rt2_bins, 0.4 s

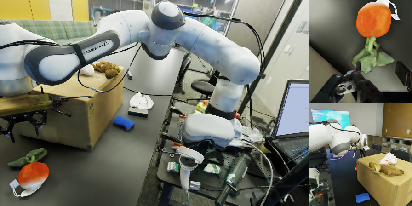R 647 400 156, 1 4 -100, 55 83 4, 58. Camera 179 664 566, 17 -86 -49, -95 -28 15

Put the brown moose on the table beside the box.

0 127 101 186 129 127 95 61
